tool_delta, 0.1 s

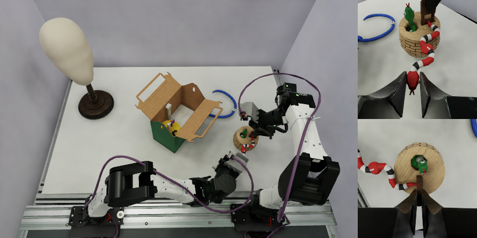R 303 788 431, -46 87 17, 23 -7 97, 7. L 212 825 339, 52 12 85, 84 9 -53, 21. Camera 952, 1 85 53, 100 -1 0

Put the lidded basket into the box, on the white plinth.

R492500502503499508493 L502500500500501500495
